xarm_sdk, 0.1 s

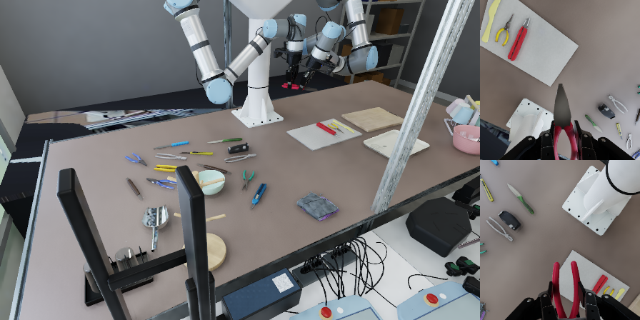R 325 2 315, 1 0 -100, -58 81 0, 45. L 370 37 309, -28 -19 -94, 56 -83 0, 35. Camera 1445 -870 789, -74 38 -56, 45 89 0
right.set_servo_cartesian([324.5, 2.4, 314.7, -179.7, 0.3, -144.6])
right.set_gripper_position(441)
left.set_servo_cartesian([370.2, 37.0, 308.5, 180.0, 19.8, 34.2])
left.set_gripper_position(339)

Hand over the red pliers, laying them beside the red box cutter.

right.set_servo_cartesian([324.3, 1.9, 318.8, -179.7, 0.2, -144.5])
right.set_gripper_position(632)
left.set_servo_cartesian([370.2, 37.0, 308.5, 179.9, 19.8, 34.1])
left.set_gripper_position(0)
